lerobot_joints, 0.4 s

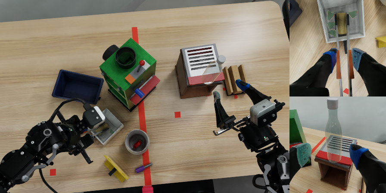R joints -26 34 8 98 28 22 13, 310 -216 231, 93 35 -8, 35 -94 1, 56. L joints -34 -52 68 92 -47 -18 50, 254 154 79, 15 -24 -96, -86 -50 -1, 21. Camera 149 0 813, 26 -3 -96, -10 -99 0
{"right_j1.pos": -25.8, "right_j2.pos": 33.7, "right_j3.pos": 8.2, "right_j4.pos": 97.8, "right_j5.pos": 27.7, "right_j6.pos": 21.8, "right_j7.pos": 13.3, "right_grip.pos": 59, "left_j1.pos": -33.6, "left_j2.pos": -52.5, "left_j3.pos": 67.6, "left_j4.pos": 92.2, "left_j5.pos": -47.2, "left_j6.pos": -17.6, "left_j7.pos": 50.0, "left_grip.pos": 23}

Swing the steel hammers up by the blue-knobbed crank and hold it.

{"right_j1.pos": -25.8, "right_j2.pos": 33.7, "right_j3.pos": 8.2, "right_j4.pos": 97.8, "right_j5.pos": 27.7, "right_j6.pos": 21.8, "right_j7.pos": 13.3, "right_grip.pos": 60, "left_j1.pos": -35.0, "left_j2.pos": -60.7, "left_j3.pos": 63.7, "left_j4.pos": 105.6, "left_j5.pos": -55.1, "left_j6.pos": -15.5, "left_j7.pos": 54.1, "left_grip.pos": 0}
